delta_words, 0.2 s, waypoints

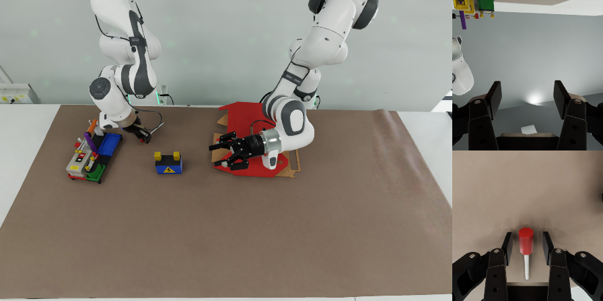R -307 877 711, 15 96 22, -83 0 56, 42. L -9 700 503, -95 1 -31, 31 1 -95, 61. Camera 891, 3 80 60, 100 -4 0

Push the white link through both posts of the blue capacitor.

R right 0 tipaway 0 close 40 L right 0 tipaway 0 open 1
